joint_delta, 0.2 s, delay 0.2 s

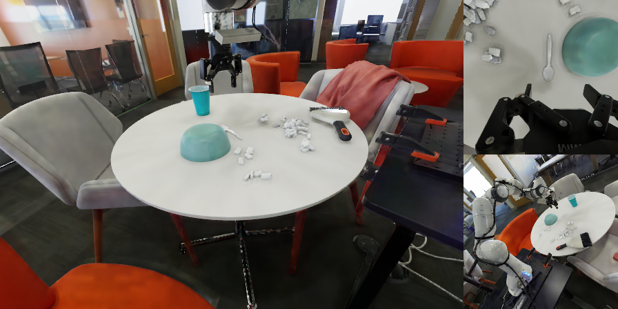R joints 14 44 -5 -90 6 134 16, 690 126 158, 0 1 -100, 18 98 1, 88. Camera 175 616 347, 60 -59 -54, -73 -68 -6

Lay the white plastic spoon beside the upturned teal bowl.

R500487499485499500497500
